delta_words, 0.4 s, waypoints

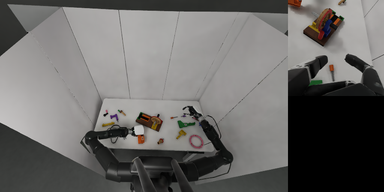R 389 959 609, -79 58 19, -3 -35 94, 29, tips -8 124 177, -6 176 177, -9 119 109, -35 125 113, -59 129 105. L -30 1141 450, -2 99 11, 99 1 10, 29, tips 8 124 181, 8 176 179, 12 121 112, 39 124 115, 64 129 106. Camera 1200, 1 77 64, 100 -1 0

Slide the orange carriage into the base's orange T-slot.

R tipaway 0 close 1t500500500i500499500m500500500r500500500 L left 26 up 62 away 38 tipaway 7 ccw 9 tipright 13 close 29t500500500i500501500
